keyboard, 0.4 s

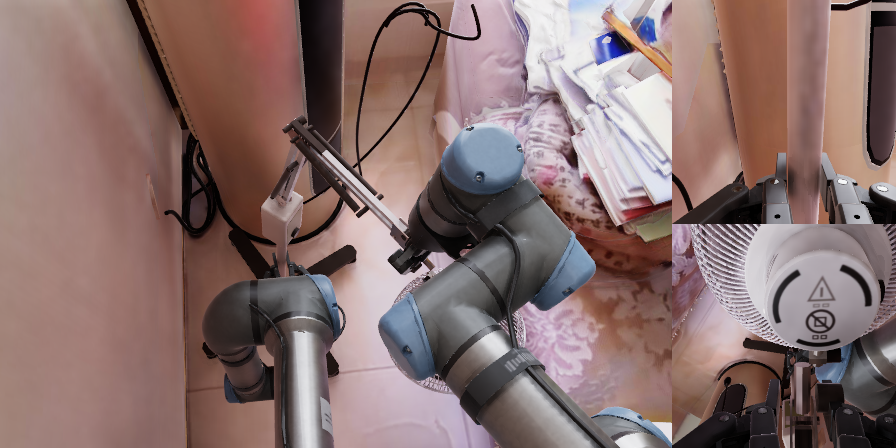R 114 911 309, -11 99 -1, -73 -9 -68, 31. L -127 1477 496, -23 8 97, 97 8 22, 23. Camera 1867, 0 93 36, 100 0 0

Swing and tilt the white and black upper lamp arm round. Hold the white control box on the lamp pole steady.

R> a14 r12 s14 k3 e4 l2 x31 L> x23
